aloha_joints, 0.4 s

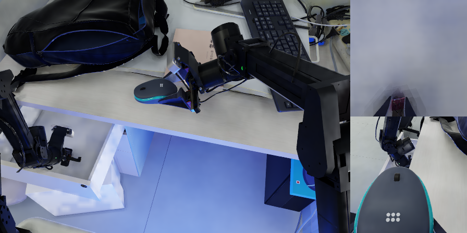R joints 31 134 107 -35 -60 -58, 385 78 423, -22 87 -44, 97 24 -2, 62. L joints 28 165 58 46 16 26, 330 438 32, 49 -3 -87, -3 -100 2, 14. Camera -25 -39 935, 55 12 -83, 22 -98 0
[0.495, 2.885, 1.008, 0.798, 0.285, 0.455, 0.16, 0.541, 2.331, 1.861, -0.609, -1.040, -1.007, 0.71]

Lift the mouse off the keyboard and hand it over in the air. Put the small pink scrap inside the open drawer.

[0.494, 2.884, 1.009, 0.823, 0.274, 0.450, 0.00, 0.539, 2.333, 1.865, -0.616, -1.055, -1.013, 0.23]
